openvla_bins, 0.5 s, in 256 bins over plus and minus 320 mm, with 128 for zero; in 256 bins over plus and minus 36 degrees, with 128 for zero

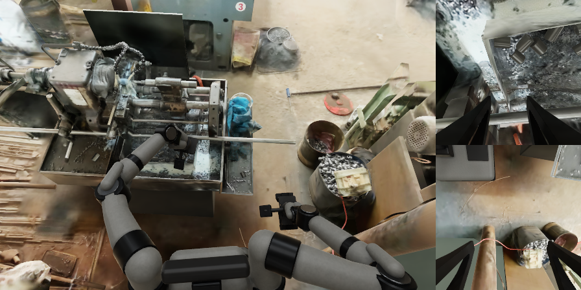R 255 271 1077, -7 36 93, -6 -93 36, 89. L -136 10 1214, 3 18 98, -98 -20 7, 43. Camera 1223, 0 -47 -88

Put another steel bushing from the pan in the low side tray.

128 128 128 128 128 128 251 122 131 143 127 128 128 126
